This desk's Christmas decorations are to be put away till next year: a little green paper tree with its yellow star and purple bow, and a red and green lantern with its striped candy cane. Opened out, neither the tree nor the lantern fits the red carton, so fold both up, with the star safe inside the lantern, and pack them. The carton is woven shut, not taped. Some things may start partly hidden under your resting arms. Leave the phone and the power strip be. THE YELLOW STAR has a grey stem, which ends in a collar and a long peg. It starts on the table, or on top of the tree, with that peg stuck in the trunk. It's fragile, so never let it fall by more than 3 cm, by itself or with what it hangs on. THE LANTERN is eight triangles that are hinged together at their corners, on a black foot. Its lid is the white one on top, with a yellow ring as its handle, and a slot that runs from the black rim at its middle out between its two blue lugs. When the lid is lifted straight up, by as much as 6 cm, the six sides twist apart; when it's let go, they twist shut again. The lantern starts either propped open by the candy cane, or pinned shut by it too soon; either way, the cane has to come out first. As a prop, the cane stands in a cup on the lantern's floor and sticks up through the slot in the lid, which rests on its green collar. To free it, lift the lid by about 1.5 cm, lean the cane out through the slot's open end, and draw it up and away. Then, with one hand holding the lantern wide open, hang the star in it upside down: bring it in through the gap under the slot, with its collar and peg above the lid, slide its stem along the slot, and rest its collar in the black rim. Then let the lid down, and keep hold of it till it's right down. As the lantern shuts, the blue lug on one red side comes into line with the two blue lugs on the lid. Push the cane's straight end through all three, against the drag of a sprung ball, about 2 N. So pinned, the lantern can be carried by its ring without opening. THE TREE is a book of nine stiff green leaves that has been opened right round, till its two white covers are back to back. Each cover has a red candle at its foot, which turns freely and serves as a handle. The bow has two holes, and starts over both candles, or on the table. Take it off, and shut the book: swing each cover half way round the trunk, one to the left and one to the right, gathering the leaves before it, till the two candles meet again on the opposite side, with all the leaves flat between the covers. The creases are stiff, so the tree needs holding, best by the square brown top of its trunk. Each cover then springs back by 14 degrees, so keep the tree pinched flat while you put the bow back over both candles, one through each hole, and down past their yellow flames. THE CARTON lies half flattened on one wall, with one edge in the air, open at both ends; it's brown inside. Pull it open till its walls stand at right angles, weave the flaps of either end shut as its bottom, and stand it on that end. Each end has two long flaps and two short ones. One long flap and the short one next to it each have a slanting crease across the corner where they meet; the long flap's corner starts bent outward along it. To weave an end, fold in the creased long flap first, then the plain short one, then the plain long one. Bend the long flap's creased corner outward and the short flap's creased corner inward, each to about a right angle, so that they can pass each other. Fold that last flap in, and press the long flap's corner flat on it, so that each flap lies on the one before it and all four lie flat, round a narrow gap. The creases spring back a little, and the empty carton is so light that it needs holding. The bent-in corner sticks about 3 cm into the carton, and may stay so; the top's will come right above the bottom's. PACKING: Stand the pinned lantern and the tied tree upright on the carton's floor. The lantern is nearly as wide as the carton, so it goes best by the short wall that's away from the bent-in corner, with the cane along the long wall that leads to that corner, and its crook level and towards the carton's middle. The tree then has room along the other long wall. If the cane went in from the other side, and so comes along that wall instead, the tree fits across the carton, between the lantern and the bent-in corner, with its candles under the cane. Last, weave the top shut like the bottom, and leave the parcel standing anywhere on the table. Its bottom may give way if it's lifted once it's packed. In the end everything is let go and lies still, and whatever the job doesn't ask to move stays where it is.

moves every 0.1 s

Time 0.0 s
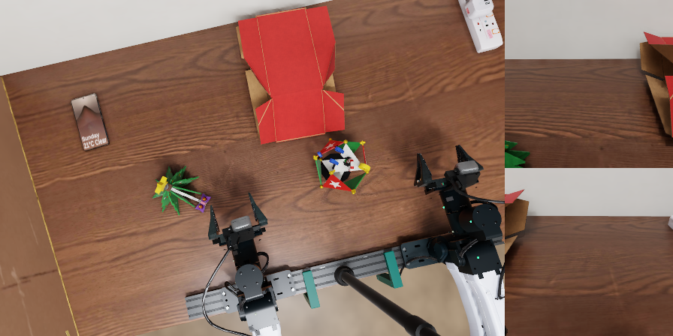C582 R615714292482514597598492519094 L488716259473510596596503526093

L489494501499493498489
L479487502499485496489
L469485503498478495483
L465477502501475495488
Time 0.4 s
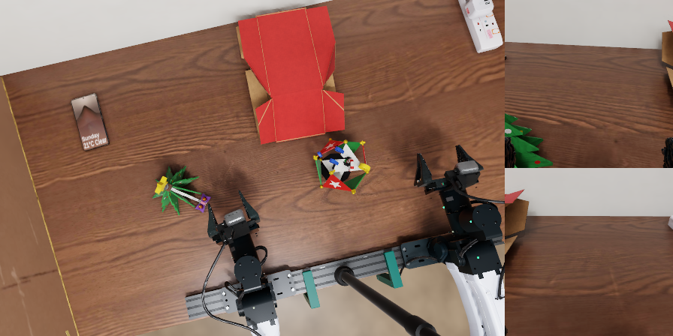C582 R615714292482514597598492519094 L483717260462517591592500538075

L462476501502473496482
L463478500502472496487
L464478500502472498493
L465477500504471499500
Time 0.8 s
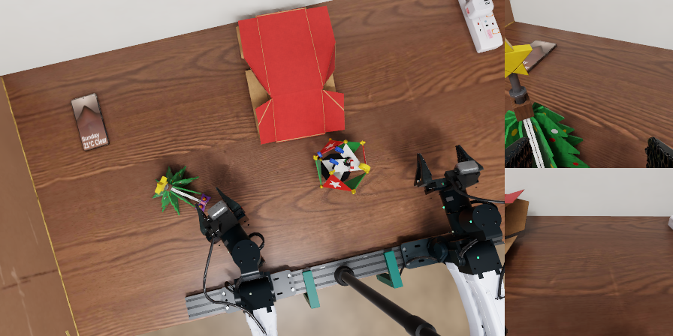C582 R615714292482514597598492519094 L474716260444522580581498558060

L466478500505471500500
L468480499505470500500
L471485499504471502500
L474487499504472503500
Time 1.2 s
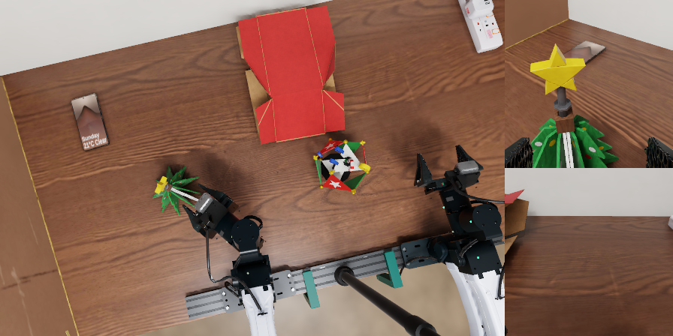C582 R615714292482514597598492519094 L464716260422523559560499580059

L481487498504478503500
L484486498504485502500
L487484501506492502500
L488484504506495502500
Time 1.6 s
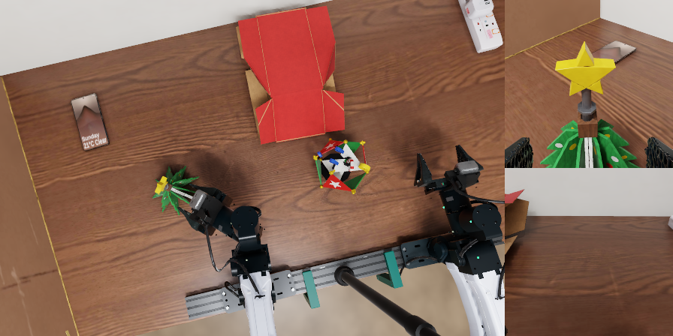C582 R615714292482514597598492519094 L460717260415522548549501587059

L487487505504496501500
L488490505503497501500
L488488507503499501500
L490488508503500501500
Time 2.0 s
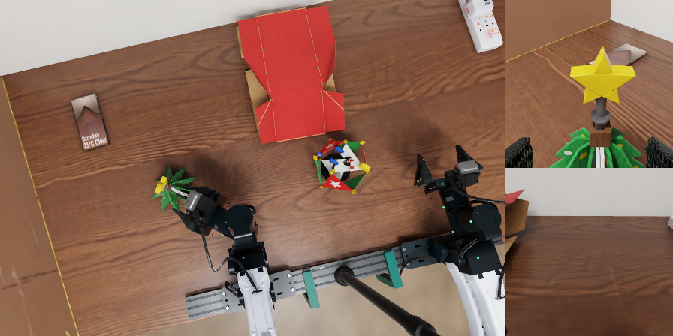C582 R615714292482514597598492519094 L457718259413522544545500589059

L493488509503501501500
L496487509503501501500
L497487509502501502500
L497486508502501502500
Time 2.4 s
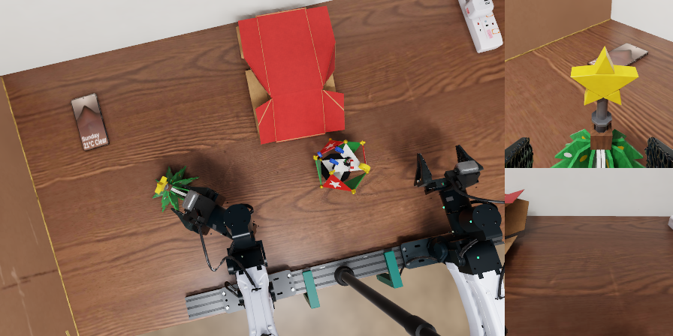C582 R615714292482514597598492519094 L456718259413522544545500589059

L497486508502501502500
L497486508503501501500
L497486507503501501500
L497486507503501501500
L497486507503501501500
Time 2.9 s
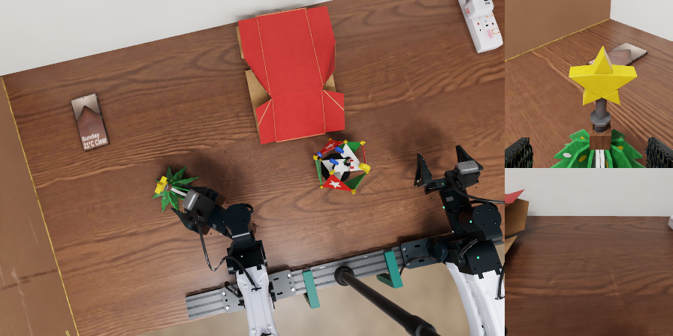C582 R615714292482514597598492519094 L456718259413522545546500589059

L497485507503501502500
L497485507503500502500
L497486507503500502500
L497486507503500501500
L498486507
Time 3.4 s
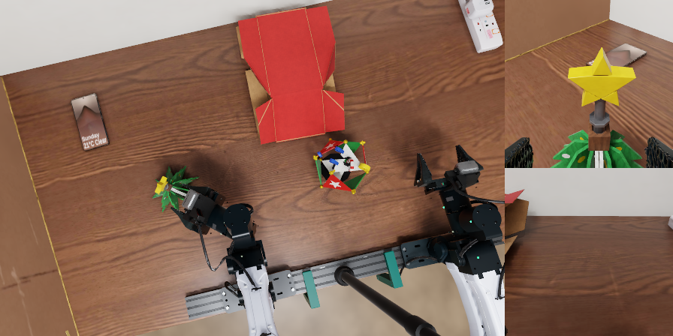C582 R615714292482514597598492519094 L456718260413522545546500589059

L498486507503501501500
L498487506
L498487506
L498487506
L497487506
L497487506
L497487506
L498487506
L497487506
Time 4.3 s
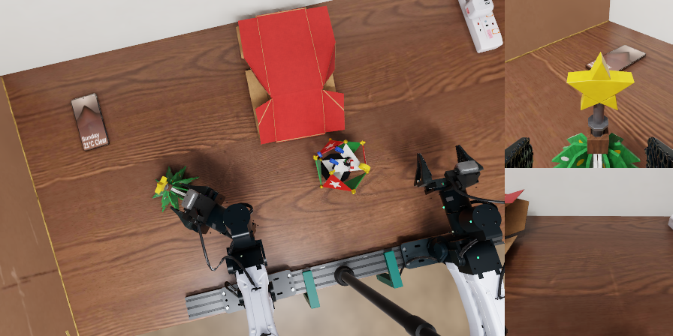C582 R615714292482514597598492519094 L456717260413522545546499589059

L498489505
L498490504
L498490504
L490483511503499502509
L482475518504498502509
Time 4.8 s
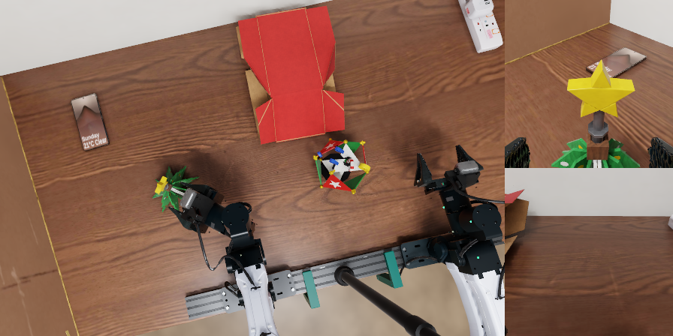C582 R615714292482514597598492519094 L454716261413521544545498589065

L479477520503499502508
L481484518
L488491513
L490495511
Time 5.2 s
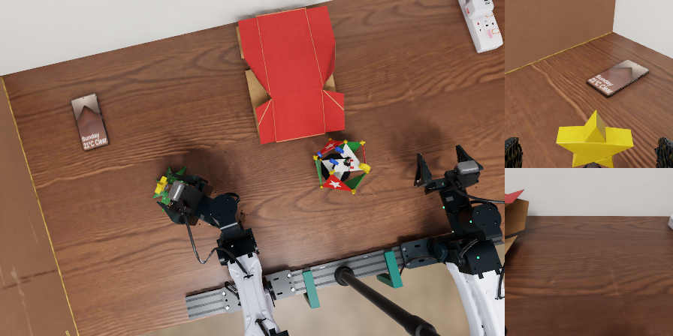C582 R615714292482514597598492519094 L449713264412520542543497590070

L491495510
L490495510
L491497509500501501500
L492497509
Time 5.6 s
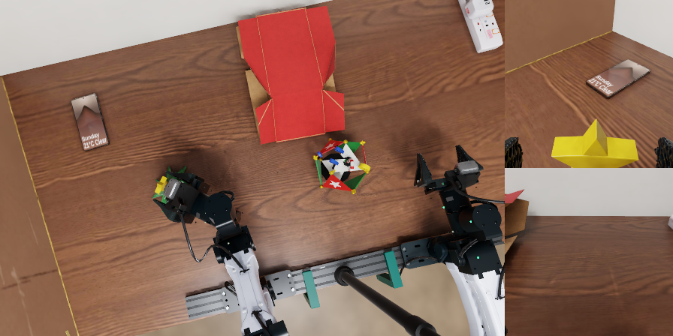C582 R615714292482514597598492519094 L446714266412521543543498590070

L492497508499501501500
L491497507
L493495507
L496494507
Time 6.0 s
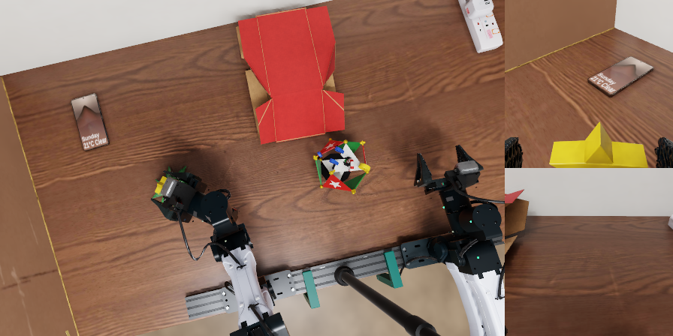C582 R615714292482514597598492519094 L445716266412522542543499590070

L497493507
L497492506
L497492506
L497492505
L497492505
L497492505
L497491505
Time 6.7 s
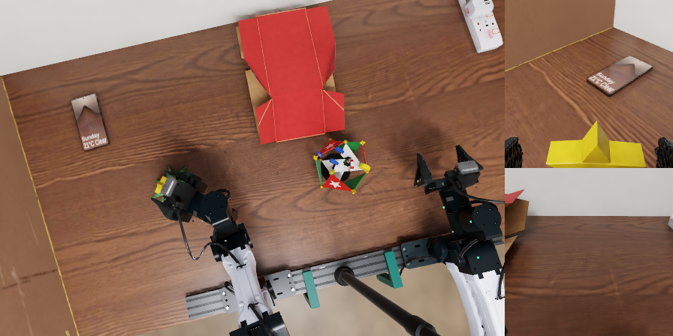C582 R615714292482514597598492519094 L445716266412522543543499590070

L497492505
L498493505
L498495504
L498495504
L498495504
L498495504
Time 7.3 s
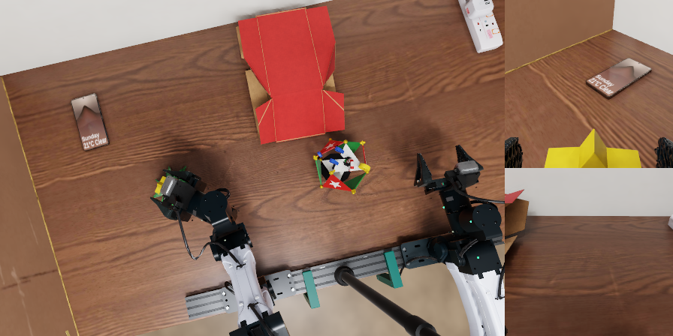C582 R615714292482514597598492519094 L444715267412521543544499590070

L498495504
L498496502
L499497502
L499497502
L499497502
L499497502
L499497502
L499498502
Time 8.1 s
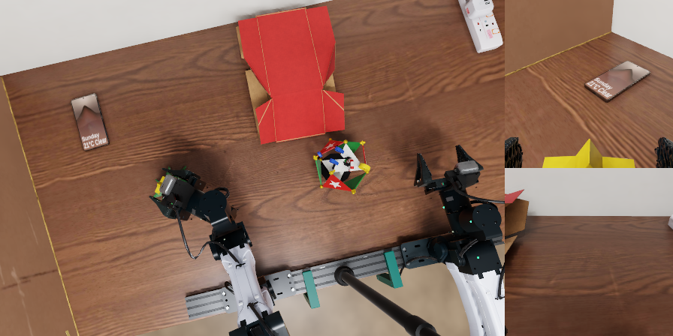C582 R615714292482514597598492519094 L444714267412520543544499590070

L499499501
hold
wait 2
L501502499
L501504497
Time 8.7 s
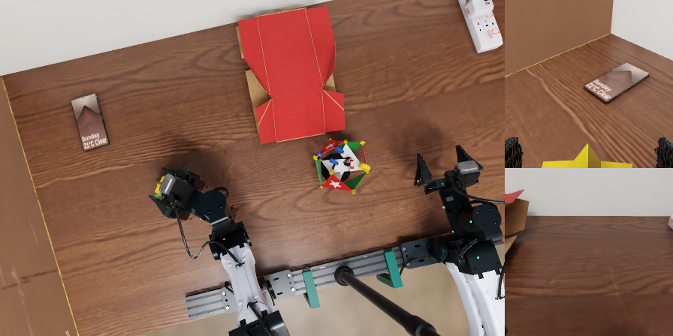C582 R615714292482514597598492519094 L444714268412520543544498590070

L501505497
L502507497
L502508497
L502508497
L502508497
L502508497
L502508497
L502508496
L502508496
L502508496
L502508496
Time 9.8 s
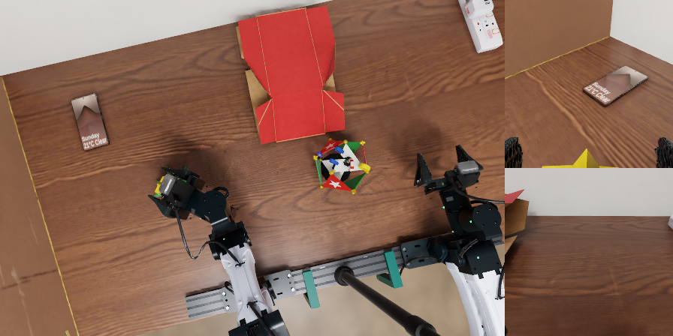C582 R615714292482514597598492519094 L444713268412519544544497590070

L502508496
L502506497
L501503498
hold
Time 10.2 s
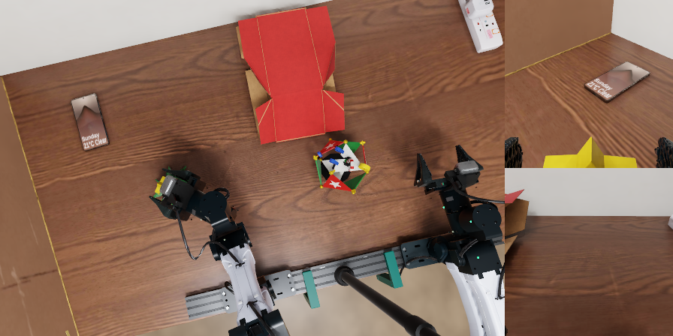C582 R615714292482514597598492519094 L444715267412520543544498590070

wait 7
L500500500500500500495
L500500500500500500495
L500500500500500500492
L500500500500500500492
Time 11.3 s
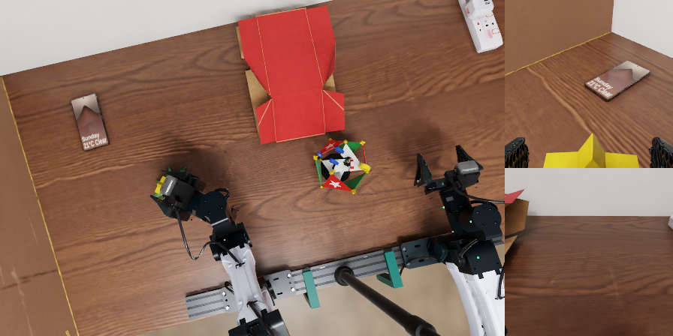C582 R615714292482514597598492519094 L444715267412520543544499590062

L500500500500500500492
L500500500500500500492
L500500500500500500492
L500500500500500500492
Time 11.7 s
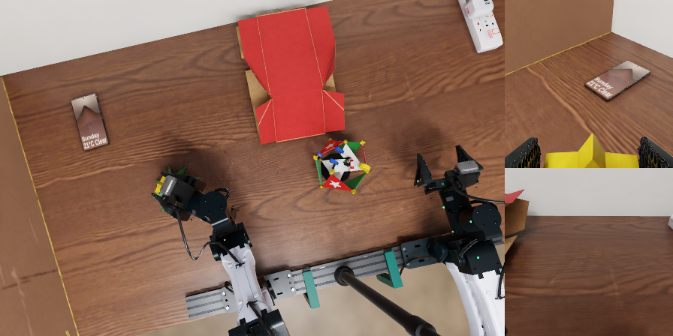C582 R615714292482514597598492519094 L444715267412520543544499590052

L500500500500500500492
L500500500500500500492
L500500500500500500492
L500500500500500500492
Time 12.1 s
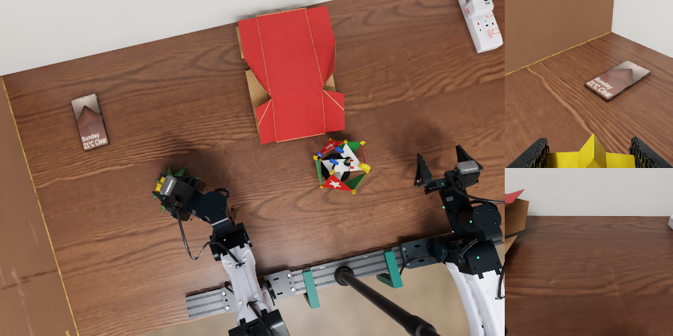C582 R615714292482514597598492519094 L444715267412520543544499590042

L500500500500500500495
L500500500500500500495
L500500500500500500506
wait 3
L500485501502500501500
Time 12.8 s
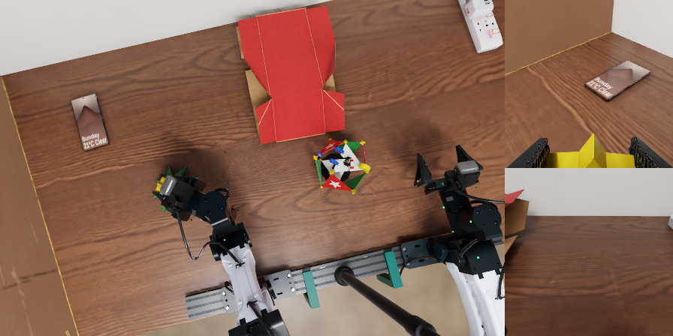C582 R615714292482514597598492519094 L444715267412520543544499590042

L499470503505500502500
L499466504505500502500
L498462506506500503500
L498463506506500503500
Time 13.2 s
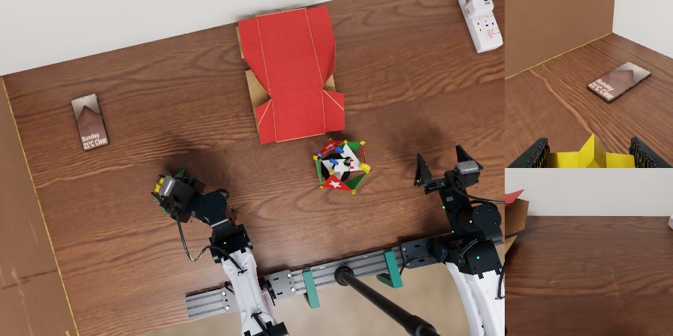C582 R615714292482514597598492519094 L445711266412521543544499590042

L498465505506500503500
L498471505504500502500
L499477504503500501500
L498480504502500501500
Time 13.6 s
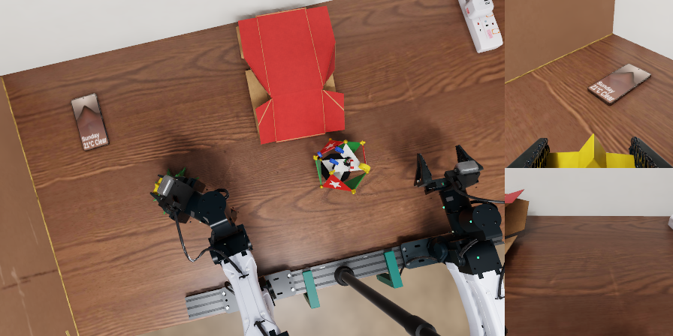C582 R615714292482514597598492519094 L445709266412522543544500590042

L498481504503500501500
L498479505504500502500
L498479505505500502500
L498479505505500502500
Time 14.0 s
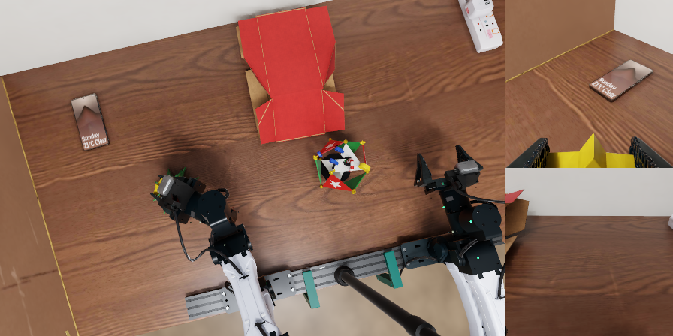C582 R615714292482514597598492519094 L445709265413524542544502590042

L498479505505500502500
L498478506506500502500
L498478506506500502500
L498478506506500502500
L498479506506500502500
L498479505505500502500
L498479505505500502500
L498479506506500502500
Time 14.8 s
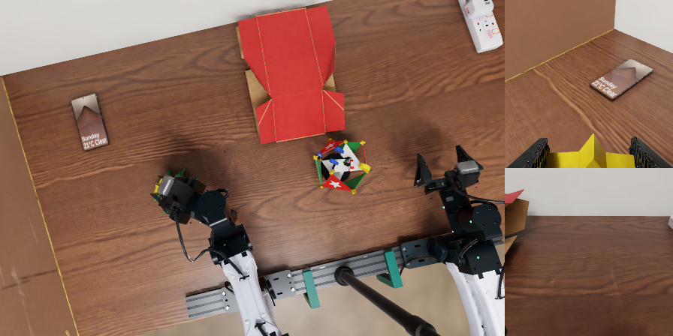C582 R615714292482514597598492519094 L445709265413524542544502590042

L497478506506500502500
L498479506506500502500
L498479506506500502500
L498479506506500502500
L498479506506500502500
L498479506506500502500
L498483504505500502500
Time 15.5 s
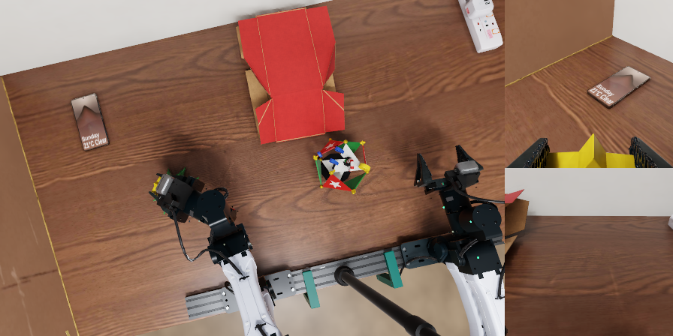C582 R615714292482514597598492519094 L444706266412522543544500590042

L499490502503500501500
L499495501
L499496501
L499496501
L500496501
L499496501
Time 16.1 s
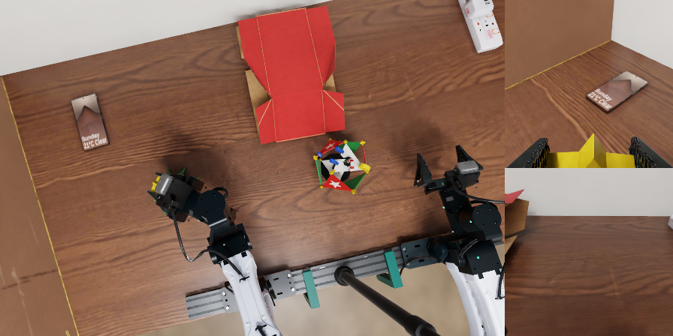C582 R615714292482514597598492519094 L444705267412521543544499590042

L500497501
L500498501
hold
L513502494499500500500
L526505487498500500500
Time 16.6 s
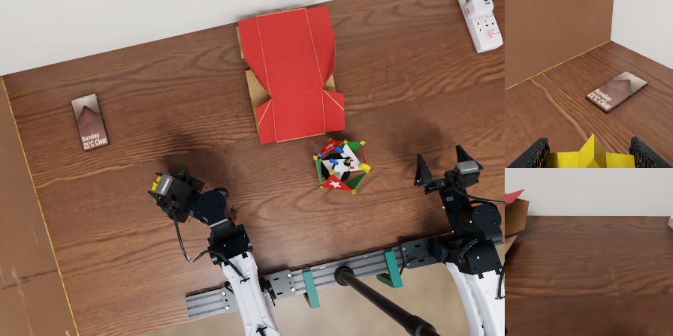C582 R615714292482514597598492519094 L446704267413520544545499589042

L535509480497500500500
L525516480496498499500
L502523486492495492500
L485525493490494484500
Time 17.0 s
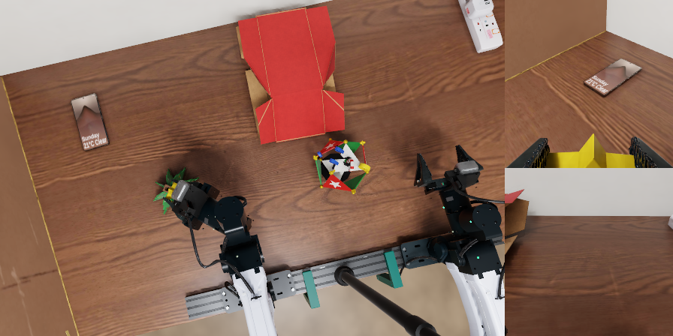C582 R615714292482514597598492519094 L453706262414528543546504589042

L480524496492494480500
L480519499498494478500
L485526496499494477500
L488530494499494476500
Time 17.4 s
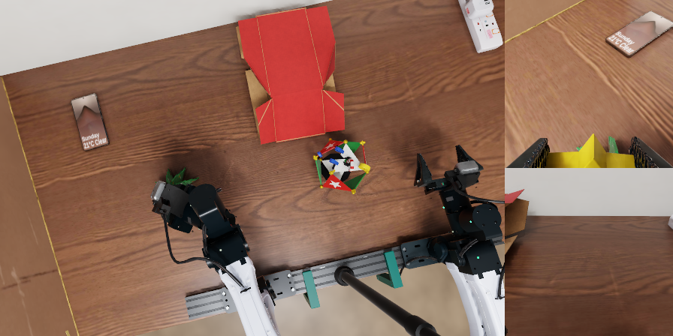C582 R615714292482514597598492519094 L447713258420550532539502592042

L491530492500493476500
L493529491500492476500
L496528489501491476500
L498528488501490476500
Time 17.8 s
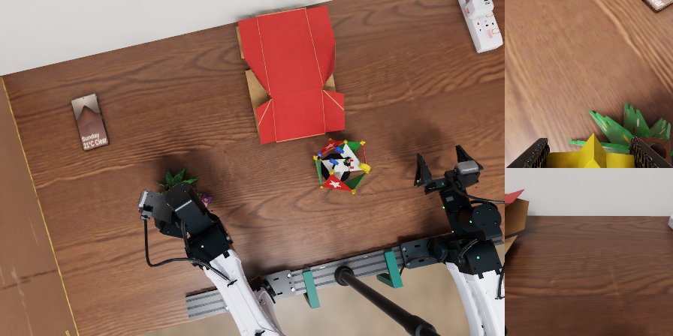C582 R615714292482514597598492519094 L444721253432570523529497596042

L500527487502489477500
L501527486502488477500
L503526485502488477500
L504525485501487477500
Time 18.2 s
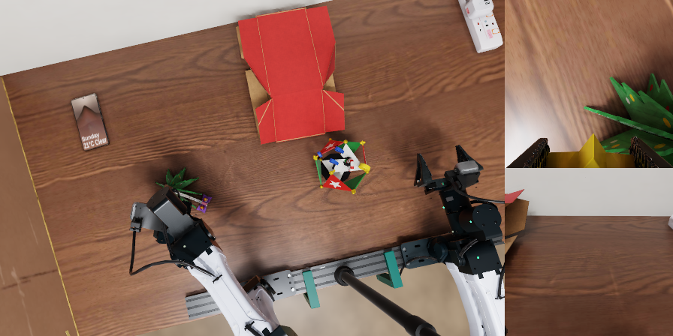C582 R615714292482514597598492519094 L445727248446583516517492598042

L506524486502486478500
L507523486502486478500
L509522485502485478500
L510521486502484478500
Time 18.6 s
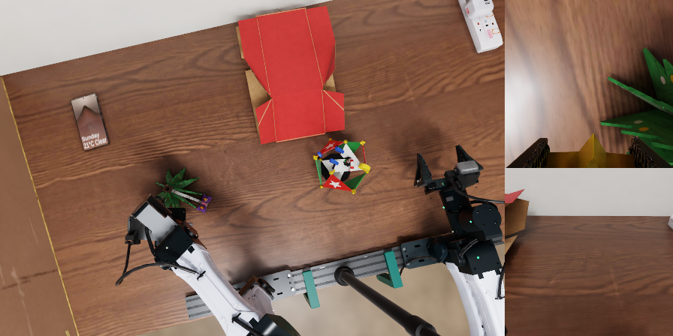C582 R615714292482514597598492519094 L447733241467594510498489599042

L511520487502484478500
L512519488502483479500
L513517488502483479500
L514516488502483479500
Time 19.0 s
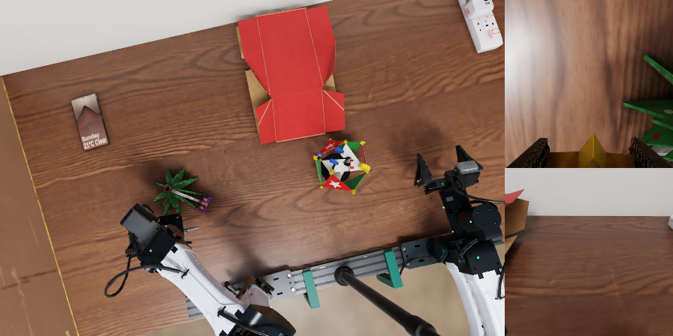C582 R615714292482514597598492519094 L450737237483598507482490598042

L514514489502482479500
L514513491502482479500
L514513492502482479500
L514513493502482479500
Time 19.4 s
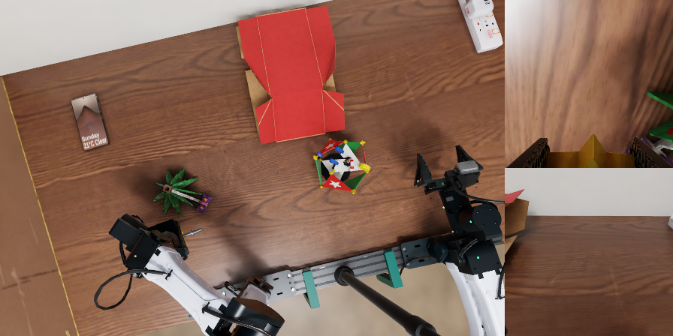C582 R615714292482514597598492519094 L454740233502600508463494593042

L516522493501484481500
L518531493501486483500
L518528493500491487500
L519532492499494489500
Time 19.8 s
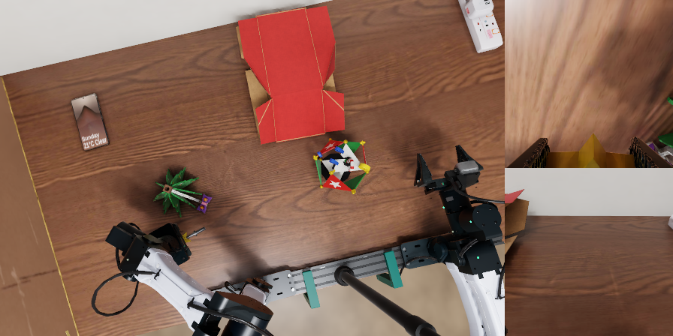C582 R615714292482514597598492519094 L456745232514598512450497586042

L516533494498497492500
L515534493497497492500
L517531492497498492500
L516524492497498493500
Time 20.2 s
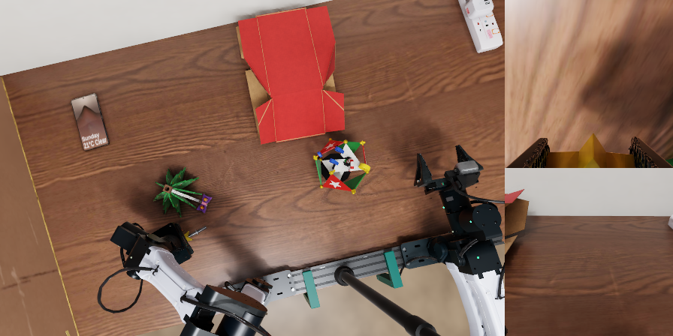C582 R615714292482514597598492519094 L457751232515598512449497586042

L514521493498498494500
L512520494498498494500
L512521494498498494500
L512522493497498494500
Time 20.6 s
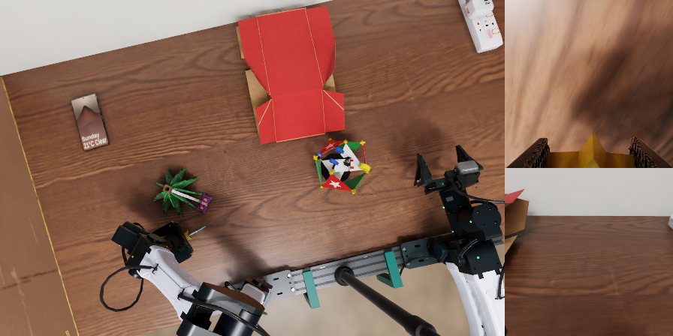C582 R615714292482514597598492519094 L455754233513598513449495586042

L513520493497498494500
L512518493498498495500
L511517494498499495500
L512516493498499495500
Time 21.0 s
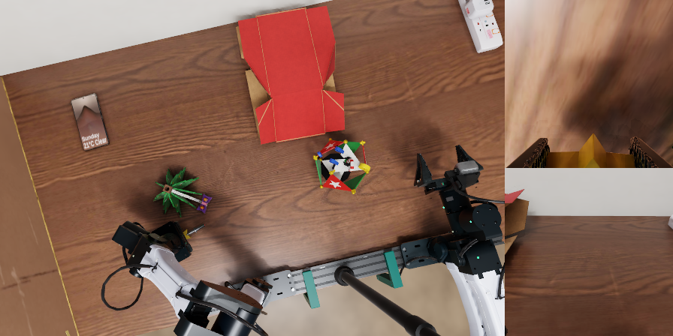C582 R615714292482514597598492519094 L454756233511598514449494586042

L514515492497499494500
L515514492497498494500
L515513492497498493500
L515513492497498493500
L515513492497499494500
L514513492497499494500
L515513492497499494500
L515513492497498494500
L515513492497498494500
L515513492497499494500
L514513492497499494500
L514513492497499494500
L514513492497499494500
L514513492497498494500
L514513492497498494500
L514513492497499494500
L514513492497499494500
L514513492497499494500
L514513492497498494500
L514513492497498494500
L514513492497499494500
L514513492497499494500
L514513492497499494500
L514513492497499494500
L521522488496498491490
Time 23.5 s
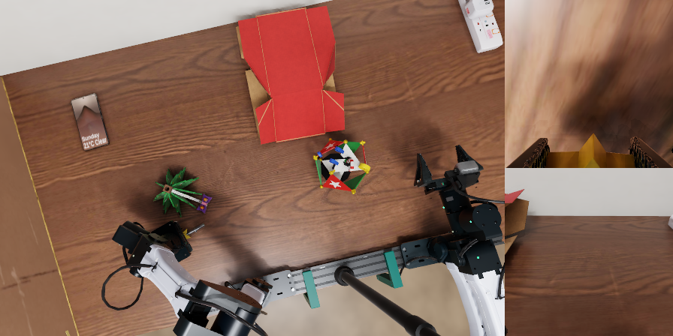C582 R615714292482514597598492519094 L454756233511598514448493585042

L528530485494498488490
L528532485494499488490
L523528488496499491490
L520524489496499492490
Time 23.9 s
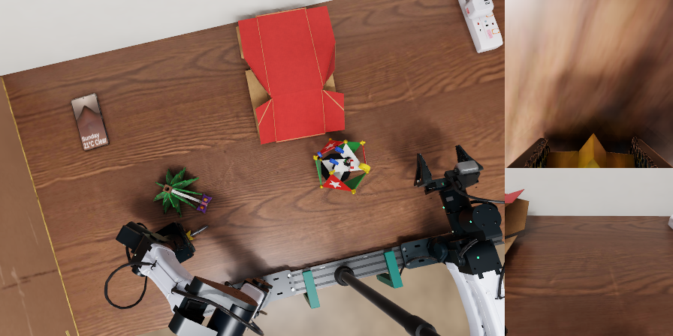C582 R615714292482514597598492519094 L456759232514598513448497585042

L521523489496499492490
L521523489496499492519
L521523489496499492519
L522524488496500492513
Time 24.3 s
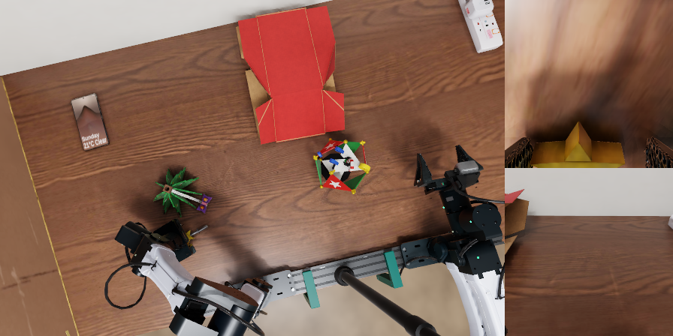C582 R615714292482514597598492519094 L455759234513598516447493585059

L525525483493500490500
L525525483493500490500
L525525483493500490500
L525525483493500490500
L525525483493500490500
L521510485494500492500
L517496487494500493500
L511483490496500496500
L506471498498502499500
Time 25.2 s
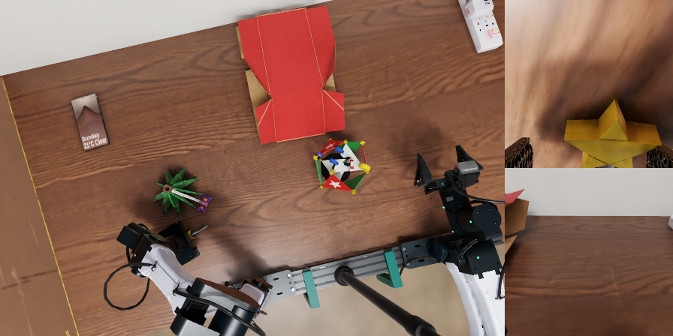C582 R615714292482514597598492519094 L459756232519597513447499585059

L500461505499503503500
L502467507498507505500
L504477507497510507500
L510491508498515508500
